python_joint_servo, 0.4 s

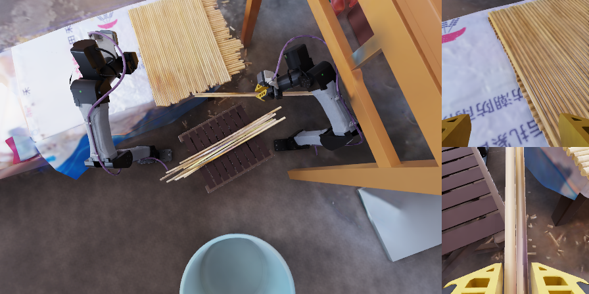R joints 31 78 95 -75 -43 -47, 186 -156 340, -3 78 -62, 100 2 -2, 16. L joints -8 77 105 -59 0 0, 351 352 419, 84 -12 -52, -14 -99 0, 60. Camera -114 26 1028, 13 -1 -99, -9 -100 0
right.servo_j([0.549, 1.363, 1.663, -1.316, -0.750, -0.813])
right.gripper.move(0.016)
left.servo_j([-0.141, 1.347, 1.834, -1.036, 0.003, 0.008])
left.gripper.move(0.060)

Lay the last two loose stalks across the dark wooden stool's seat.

right.servo_j([1.091, 1.586, 1.979, -1.346, -0.489, -0.628])
right.gripper.move(0.000)
left.servo_j([-0.142, 1.333, 1.830, -1.034, -0.001, 0.006])
